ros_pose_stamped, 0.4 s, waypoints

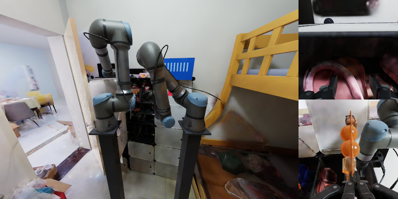R 279 107 190, 74 68 1, 4 -5 100, 3. L 614 217 215, 97 -16 -18, -17 -99 0, 60. Camera -562 6 387, 95 0 -30, 0 -100 0
right_pose: {position: {x: 0.2788, y: 0.1069, z: 0.1900}, orientation: {x: 0.305, y: 0.636, z: 0.658, w: 0.264}}
right_gripper: {position: 0.0029}
left_pose: {position: {x: 0.6139, y: 0.2170, z: 0.2153}, orientation: {x: 0.764, y: -0.065, z: 0.639, w: 0.053}}
left_gripper: {position: 0.0597}

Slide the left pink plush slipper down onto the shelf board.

right_pose: {position: {x: 0.2789, y: 0.1068, z: 0.1898}, orientation: {x: 0.305, y: 0.636, z: 0.658, w: 0.263}}
right_gripper: {position: 0.0000}
left_pose: {position: {x: 0.5727, y: 0.2259, z: 0.2204}, orientation: {x: 0.777, y: -0.078, z: 0.621, w: 0.061}}
left_gripper: {position: 0.0600}
